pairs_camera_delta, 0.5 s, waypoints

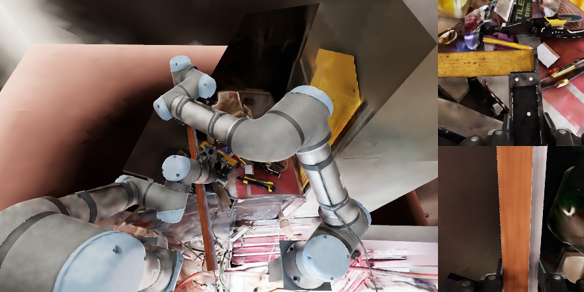R -129 -91 1097, 4 68 74, 98 -15 9, 37. L 7 119 962, 44 19 88, 75 47 -47, 39. Camera 960, 0 -51 -86

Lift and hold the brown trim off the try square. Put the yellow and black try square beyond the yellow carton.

R: position x=+1 y=+1 z=+0 rotation rx=-0.5 ry=+0.4 rz=+0.3 grip=-37 | L: position x=+4 y=+2 z=-2 rotation rx=+0.2 ry=-0.1 rz=+0.0 grip=-39
